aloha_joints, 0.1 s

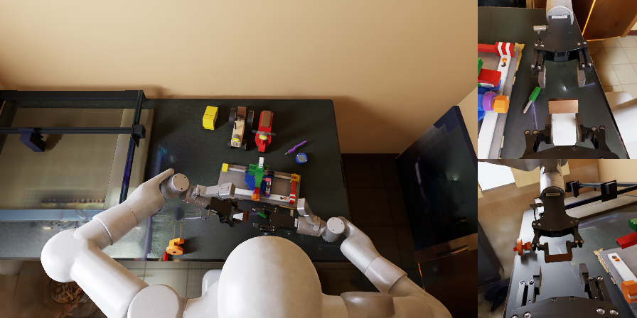R joints 7 47 -48 -93 49 -18 48, 310 -16 110, 17 99 1, 97 -16 -19, 50. L joints -68 53 98 -94 -52 5 -53, 320 57 102, -22 -79 -58, -97 13 18, 31. Camera 36 52 1191, 42 0 -91, 0 -100 0
[-1.189, 0.927, 1.711, -1.644, -0.906, 0.094, -0.926, 0.44, 0.122, 0.825, -0.833, -1.617, 0.861, -0.311, 0.830, 0.71]

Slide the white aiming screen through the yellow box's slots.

[-1.189, 0.927, 1.711, -1.644, -0.906, 0.094, -0.926, 0.00, 0.130, 0.819, -0.837, -1.612, 0.850, -0.313, 0.832, 0.71]
